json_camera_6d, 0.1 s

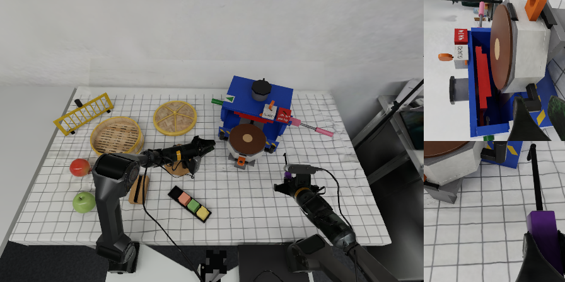R 279 143 821, 1 -17 99, 100 2 0, 22. L -1 19 916, 91 -21 36, -16 61 77, 26. Camera 910, 2 -55 -84
{"right": {"position": [0.279, 0.143, 0.821], "rotation": [0.023, -0.986, -0.166, 1.000, 0.024, -0.004], "gripper": 0.022}, "left": {"position": [-0.001, 0.019, 0.916], "rotation": [0.384, 0.761, -0.522, -0.161, 0.612, 0.774], "gripper": 0.026}}

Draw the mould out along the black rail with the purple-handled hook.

{"right": {"position": [0.313, 0.130, 0.863], "rotation": [0.062, -0.980, -0.191, 0.997, 0.068, -0.028], "gripper": 0.000}, "left": {"position": [0.001, 0.015, 0.915], "rotation": [0.383, 0.779, -0.496, -0.151, 0.583, 0.799], "gripper": 0.026}}
